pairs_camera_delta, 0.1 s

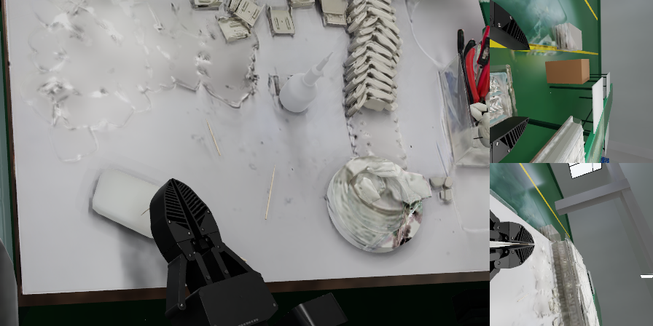R -70 32 868, -42 -87 26, 73 -16 66, 1. L -519 -174 652, -5 -76 65, 94 18 28, 94. Camera 846, 34 -40 -85

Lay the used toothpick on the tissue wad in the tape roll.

R: position x=+8 y=-8 z=-13 rotation rx=+0.2 ry=+0.1 rz=-0.6 grip=-1
